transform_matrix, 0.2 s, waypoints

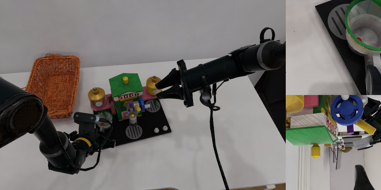R 359 -96 242, 9 86 -51, -100 8 -5, 27. L 348 109 41, 67 -20 -72, -28 -96 0, 8. Camera 8 -5 695, 60 -7 -80, -11 -99 0
right matrix: 0.003 -0.996 0.094 0.359 -0.508 0.079 0.858 -0.096 -0.861 -0.050 -0.506 0.242; gripper: 0.027
left matrix: 0.689 -0.285 0.667 0.348 -0.201 -0.959 -0.201 0.109 0.697 0.004 -0.717 0.041; gripper: 0.008

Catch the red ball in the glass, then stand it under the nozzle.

right matrix: 0.302 -0.951 0.070 0.383 -0.504 -0.097 0.858 -0.100 -0.809 -0.295 -0.509 0.172; gripper: 0.024
left matrix: 0.684 -0.275 0.676 0.321 -0.192 -0.962 -0.196 0.106 0.703 0.005 -0.711 0.043; gripper: 0.000
